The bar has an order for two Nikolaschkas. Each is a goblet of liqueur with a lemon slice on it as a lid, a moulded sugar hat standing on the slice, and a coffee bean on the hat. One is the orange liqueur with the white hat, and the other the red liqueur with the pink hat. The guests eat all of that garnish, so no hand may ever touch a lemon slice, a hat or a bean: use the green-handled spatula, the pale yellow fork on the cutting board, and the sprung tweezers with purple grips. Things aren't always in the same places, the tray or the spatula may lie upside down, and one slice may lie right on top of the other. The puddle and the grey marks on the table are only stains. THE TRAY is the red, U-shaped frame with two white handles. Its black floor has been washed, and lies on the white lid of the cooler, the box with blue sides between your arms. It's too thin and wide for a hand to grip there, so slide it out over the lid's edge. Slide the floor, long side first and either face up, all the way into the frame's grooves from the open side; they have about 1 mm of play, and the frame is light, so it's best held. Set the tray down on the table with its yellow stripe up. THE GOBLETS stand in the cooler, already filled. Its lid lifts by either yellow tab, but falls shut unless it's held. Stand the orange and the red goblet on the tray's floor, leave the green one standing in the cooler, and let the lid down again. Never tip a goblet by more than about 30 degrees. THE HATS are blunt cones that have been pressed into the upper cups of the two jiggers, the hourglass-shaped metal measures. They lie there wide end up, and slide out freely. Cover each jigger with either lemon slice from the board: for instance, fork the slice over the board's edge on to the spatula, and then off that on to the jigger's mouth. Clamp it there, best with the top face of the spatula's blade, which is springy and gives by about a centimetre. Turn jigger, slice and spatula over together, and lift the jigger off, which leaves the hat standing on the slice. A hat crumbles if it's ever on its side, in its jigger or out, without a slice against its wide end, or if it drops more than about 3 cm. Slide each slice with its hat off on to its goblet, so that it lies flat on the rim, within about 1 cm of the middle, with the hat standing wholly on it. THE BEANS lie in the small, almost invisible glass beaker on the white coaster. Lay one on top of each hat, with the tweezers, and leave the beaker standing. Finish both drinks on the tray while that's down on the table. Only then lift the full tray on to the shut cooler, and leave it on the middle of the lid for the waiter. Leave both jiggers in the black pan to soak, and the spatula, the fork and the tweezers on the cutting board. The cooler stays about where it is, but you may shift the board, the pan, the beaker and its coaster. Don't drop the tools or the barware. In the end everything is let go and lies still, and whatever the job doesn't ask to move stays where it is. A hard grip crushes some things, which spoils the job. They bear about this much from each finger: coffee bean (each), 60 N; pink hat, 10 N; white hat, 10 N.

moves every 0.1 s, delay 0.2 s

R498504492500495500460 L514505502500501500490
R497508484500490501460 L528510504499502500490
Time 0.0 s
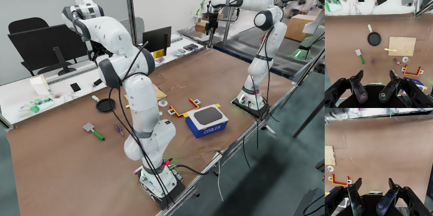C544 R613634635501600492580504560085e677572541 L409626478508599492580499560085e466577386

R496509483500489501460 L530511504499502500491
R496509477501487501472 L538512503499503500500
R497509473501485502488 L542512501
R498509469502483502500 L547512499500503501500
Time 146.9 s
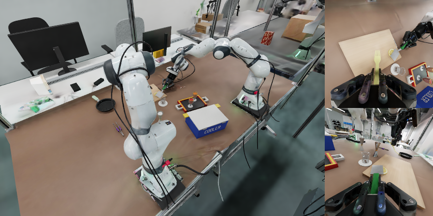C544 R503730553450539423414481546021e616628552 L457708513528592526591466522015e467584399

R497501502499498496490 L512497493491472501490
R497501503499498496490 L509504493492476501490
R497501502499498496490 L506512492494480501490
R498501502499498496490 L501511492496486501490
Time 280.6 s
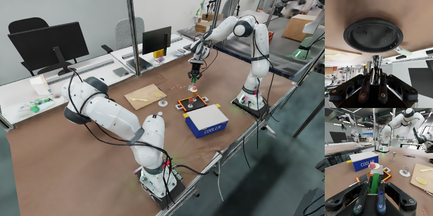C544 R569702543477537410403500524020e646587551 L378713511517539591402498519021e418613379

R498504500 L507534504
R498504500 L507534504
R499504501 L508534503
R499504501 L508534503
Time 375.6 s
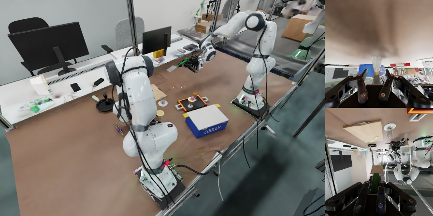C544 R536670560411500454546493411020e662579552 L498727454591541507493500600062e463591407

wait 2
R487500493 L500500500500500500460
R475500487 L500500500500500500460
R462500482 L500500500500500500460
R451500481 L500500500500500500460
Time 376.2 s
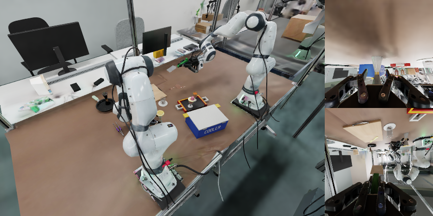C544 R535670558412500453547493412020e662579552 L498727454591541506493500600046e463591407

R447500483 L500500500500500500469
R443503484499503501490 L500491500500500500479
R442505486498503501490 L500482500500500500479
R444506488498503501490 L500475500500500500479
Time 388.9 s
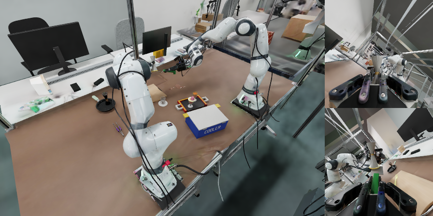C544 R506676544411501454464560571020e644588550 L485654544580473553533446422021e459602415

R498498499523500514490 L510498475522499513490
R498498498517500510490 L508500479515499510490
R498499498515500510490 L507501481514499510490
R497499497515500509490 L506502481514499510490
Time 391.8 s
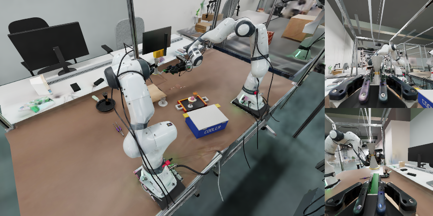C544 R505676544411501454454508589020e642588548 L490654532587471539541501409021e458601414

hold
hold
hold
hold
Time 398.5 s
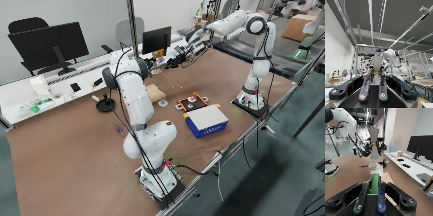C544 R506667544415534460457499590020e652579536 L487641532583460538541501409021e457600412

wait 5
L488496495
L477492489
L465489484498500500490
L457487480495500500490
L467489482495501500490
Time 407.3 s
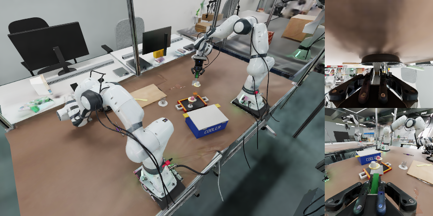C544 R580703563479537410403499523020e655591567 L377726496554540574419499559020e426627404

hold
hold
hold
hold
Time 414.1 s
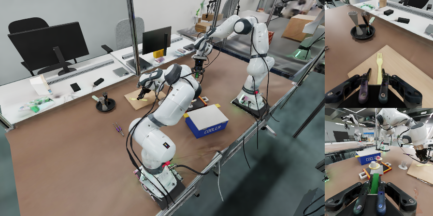C544 R580703563478537410403499523020e655591566 L448728518441580509513498599036e527617418

L501494509500499506500
L500492508501499506500
L500490507501499505500
L500489507501499505500
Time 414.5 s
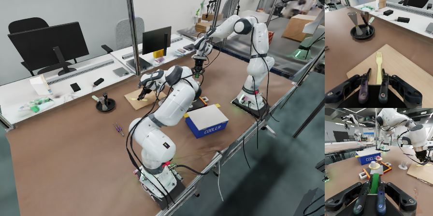C544 R580703563478537410403499523020e655591566 L448730519439579508513500599036e528619419

L500488508501499505500
L500488508501499505500
L500488507501499504500
L500488507501499504500
L500489507501499504500
L500488507501499504500
L500488507501499504500
L500488507501499504500
L500489507501499504500
L500489507501499504500
L499489506501499504500
L498490504500499504500
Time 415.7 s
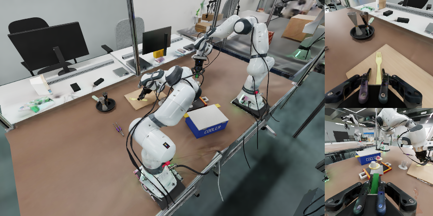C544 R580703563478537410403499523020e655591566 L448730520439579508513500599036e528619419

L498491504500499504500
L498491504500499504500
L498491504501499504500
L498491504501499504500
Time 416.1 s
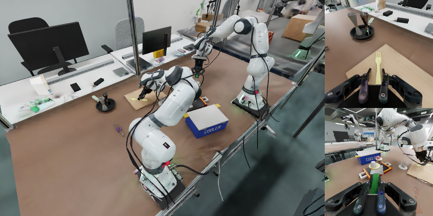C544 R580703563478537410403499523020e655591566 L449730520439579508513500599036e528619419

L497491504501499504500
L497491504501499504500
L497491504501499504500
L497491504501499504500
L497491504501499504500
L498492503500499503500
L500495502
L500498502
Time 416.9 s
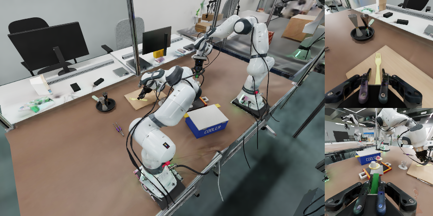C544 R580703564478538410403499523020e655591566 L448728520437577508512500599036e528620419

hold
hold
hold
hold
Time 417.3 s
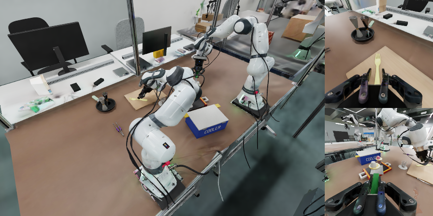C544 R580703564478538410403499523020e655591566 L448727521436577508512500599036e529620419

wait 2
L500505500
L500510500
L500514500
L501515500
L502513501
L502513502
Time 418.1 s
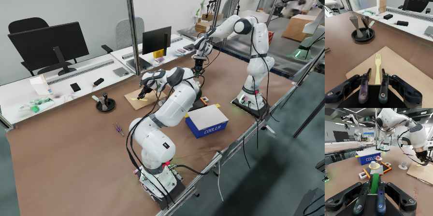C544 R580703564478538410403499523020e655591566 L447729520435576507511501599036e529622419

L502512503
L502513503
L502514504
L502512504502501498500
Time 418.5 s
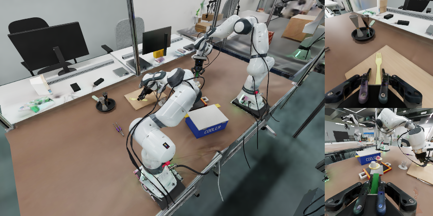C544 R580703564478538410403499523020e655591566 L447731520434575506511502599036e530624420

L502510504502501498500
L502508505502501497500
L502506505502501497500
L502506505502501497500
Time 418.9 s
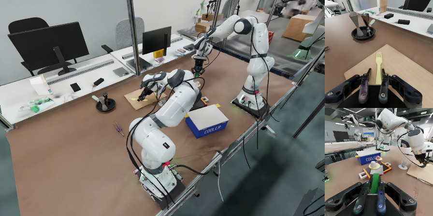C544 R580703563478538410403499523020e655591566 L447733519434575506511502599036e530625420

L502506505502501497500
L502506504502501497500
L502506504502501497500
L502506504502501497500
L502506504502501497500
L502506504502501497500
L502505503502501497500
L501504502
L502502501
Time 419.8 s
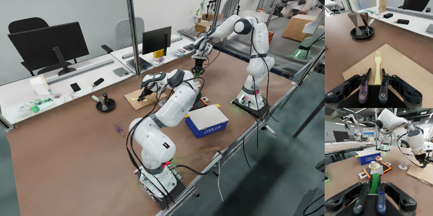C544 R580703564478538410403499523020e655591566 L448734521435575507512501599036e529625420

L502500500
L503500500
L503500499
L503500499
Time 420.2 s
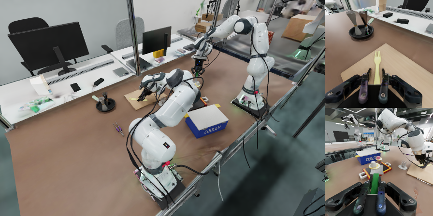C544 R580703564478537410403499523020e655591566 L447735521435576508512500599036e529625421

L503500499
L503500499
L503500499
L503500499
L503500499
L502500499
L502500499500500499464
L502500499500500499464
L502500498499500499465
L502500496499500499480
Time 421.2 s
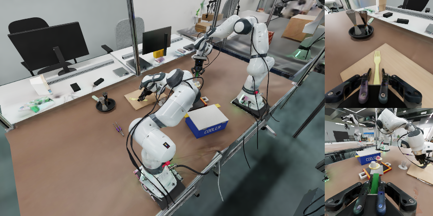C544 R580703564478537410403499523020e655591566 L448734522435576509513499599020e529625421

L502501496499500499485
L502501496499500499485
L501501496499500499485
L501501496
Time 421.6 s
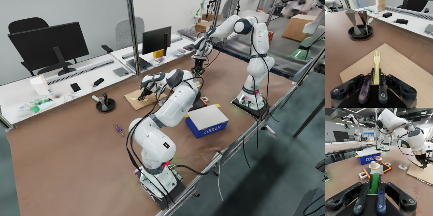C544 R580703563478537410403499523020e655591566 L448734522435576509513499599015e529624420

L502501496
L502501496
L501501496
L502501496
L501501496
L502488496
L502475496
L508461497500500498490
L514451496
L516455491498500498490
L525459488498501497490
L530463486499501497490
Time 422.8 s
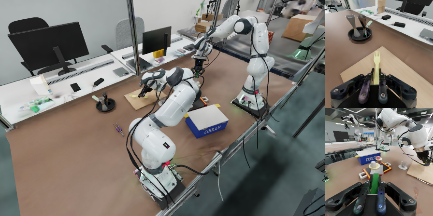C544 R580703563478537410403499523020e655591566 L450724525437576512512495599015e529620418

L534464486500502497490
Re505501505 L525472485
Re506501505 L525472485499501498490
L526470486500500498490
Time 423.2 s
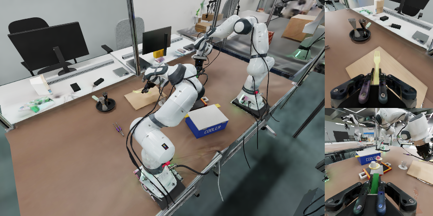C544 R580703563478537410403499523020e655591567 L460715526440578516514491599015e531613413

R501501502 L530466488501500497490
R502502502 L524472487
R501502502 L526472487500499498490
R501502501 L528472487501499497490
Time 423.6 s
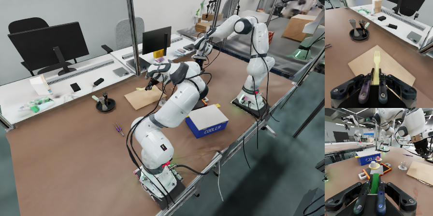C544 R580702563478536410403498523020e656591567 L468707527442579519515487598015e533608409

R501502501 L532469489502499497490
R501502501 L525475488
R502502501 L529476488501499498490
R502502501 L532478489501499497490
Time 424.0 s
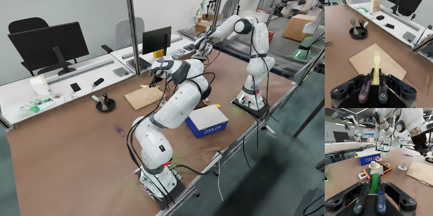C544 R580702563478536410403498523020e656591567 L477700528445581522515483597015e534604404

R502503502e508500506 L537477490502499497490
R502503502e508501506 L528481489
R502506498 L531484491501499498490
R501509494 L534486492501499497490
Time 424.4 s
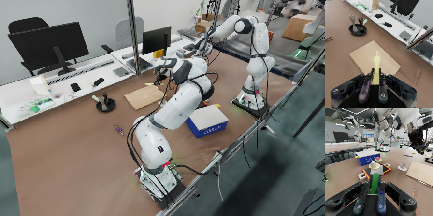C544 R579702563477536409403497523020e656591568 L488695528448582526515479597015e536601400

R501512490502500497490 L540486494502499497490
R502511490502499497490 L531488494
R502511489502500497490 L535490495501499497490
R503511488502500497490 L537492497501499497490
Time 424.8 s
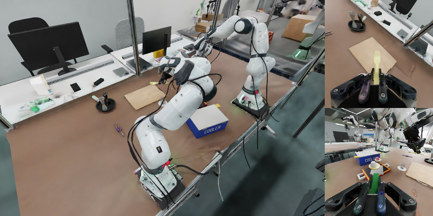C544 R578703562477535409403496523020e657592569 L498693528451582529515475596015e537600397

R503512486502500497490 L543493498502499496490
R503510487502500498490 L535495497501499497490
R503510488502500498490e505498501 L538496497501499496490
R502510489e506498501 L540497498501499496490
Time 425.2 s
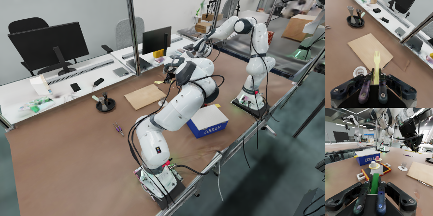C544 R578705560478535409403497523020e656593570 L509692529454583532515471595015e539600394

R503511489 L546497499502499496490
R505509492 L536497498501499497490
R507509493502500498490 L537497499501499497490
R506509493502500498490 L539498500501499497490
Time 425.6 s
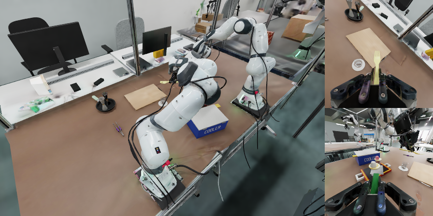C544 R577707557478535409403497523020e656593570 L521692530458584535514467593015e540600393

R506510493502500498490 L544498502502499497490
R506509493 L534499501
R506507494 L535500502502499499490
R506505495e509497503 L538501503502499499490
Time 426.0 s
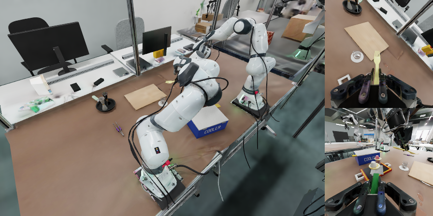C544 R577709557478535409403497523020e656594571 L533691531463585538513464592015e542601392

R506504496e510497503 L544501504503499499490
R507504497 L534501503
R509504497502500497490 L535501503502499500490
R509505497502500497490 L538502504502499499490
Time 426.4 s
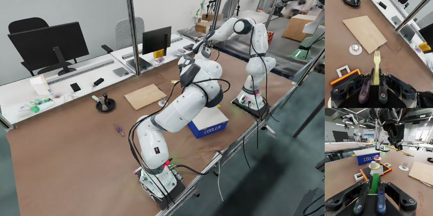C544 R576709556477535409403496523020e656594572 L544691532466585541512461591015e543603392

R508505496502500497490 L544501505503499498490
R508505495503499497490 L534502504
R508505495503499497490 L535502504502499500490
R508505496503499497490e509497502 L537502504502499499490
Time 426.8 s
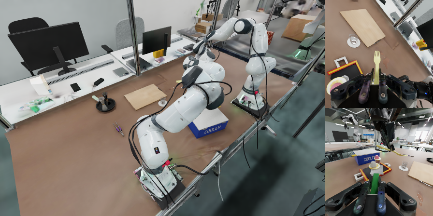C544 R576709556477535409403496523020e657594572 L556691533470584544511457590015e545605391

R508504496502500497490e510497502 L544502505503499499490
R508504496502500497490 L534502504
R508504497502500496490 L536503504502499499490
R508505497502500496490 L538504505502499499490
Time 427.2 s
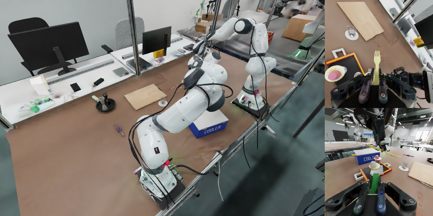C544 R576709556477535409403495523020e658594573 L567691534473584547510454588015e547609392

R507505496502500496490 L544504506503499498490
R507505496502500496490 L534504505
R507505496502500496490 L534504506502499499490
R507505496502500496490 L533505507502499499490
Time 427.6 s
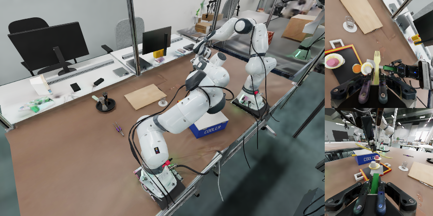C544 R576709556477535409403495523020e658594573 L579690535476583550508450586015e549612393

R507505496502500496490e510497503 L533504507502499499490
R507503496502500497490e510498503 L531504506501500499490
R505501497 L524505505
R504500499 L517510504
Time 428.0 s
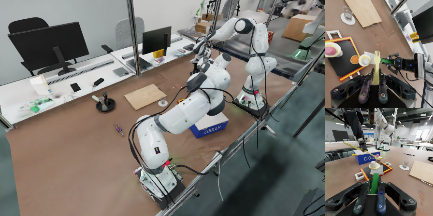C544 R577710556478537410403497523020e659594573 L588690536479582552507448585015e551616394

R503501499 L511513503500499501490
R503501499 L509515503
R503501498 L508515502
R503501498 L508514501
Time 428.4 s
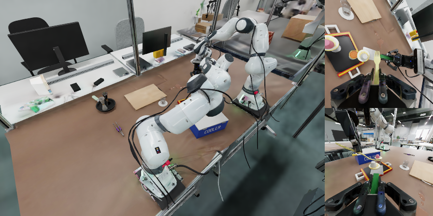C544 R577710556477536410403497523020e661594574 L592692537480582553506447585015e551619396

R503502499 L507513501
R503502499 L507513501500499500490
R503501499 L506511501
R503501499e506500503 L505508501
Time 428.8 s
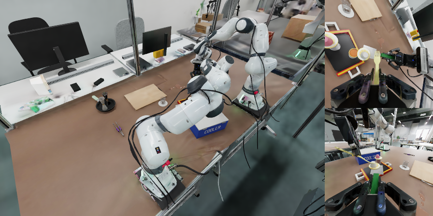C544 R577710556477537410403497523020e661594574 L593695537479582553506447585015e552621396

R503501499e506500503 L504506502
R502501499 L504505502
R502502499 L503505502
R502502498 L503505502
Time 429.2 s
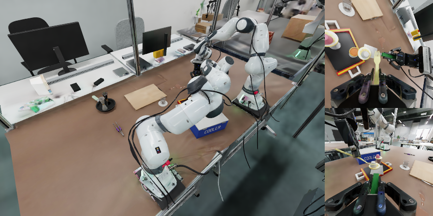C544 R578709556477537410403497523020e662594575 L594696537480583553505447585015e552622397

R502502498 L503505502
R502502498 L504505502
R503502498 L504505502
R503502499 L504505502
R502501499 L503505501
R502501499 L503505501
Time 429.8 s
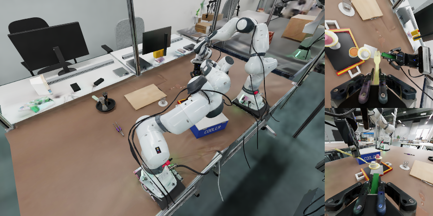C544 R578710556478537410403497523020e662594575 L594696537480583553505447585015e552622397

R502501499 L503505501
R502501499 L502504501
R502501499 L502503501
R502501499 L502502501
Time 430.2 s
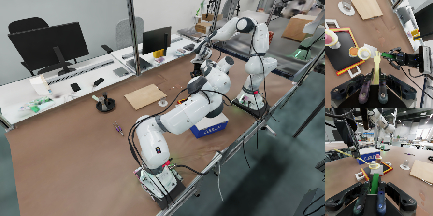C544 R578710556478537410403497523020e662594575 L594696537480583553506447585015e552623397

L502502501
L501502501
L501503501
L501503501
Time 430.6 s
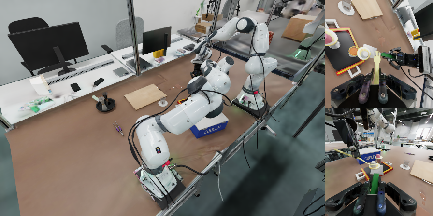C544 R578710555478537410403498523020e662594575 L594696537480582553506447585015e552623397

L501503500
L501503500
L502503500
L502503500
R499501499 L501509499500500502490
R499502497 L501515498499501503490
R499502497 L501520497499501504490
R499501498 L501521497499501504490
L501517498500501504490
L501513500500501503490
